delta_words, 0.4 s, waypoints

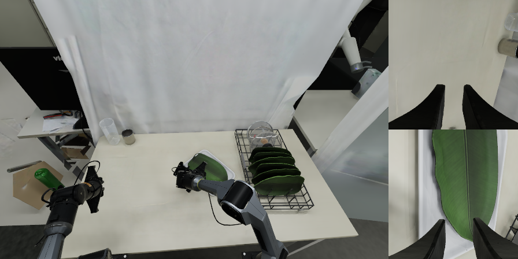R 58 823 466, 38 78 50, 49 -63 60, 28. L -359 676 334, -12 82 57, -16 -58 80, 19. Camera 913, 2 72 70, 100 -3 0

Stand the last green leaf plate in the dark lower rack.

R left 7 down 49 away 22 tipaway 1 ccw 5 tipright 2 close 1 L right 0 open 1
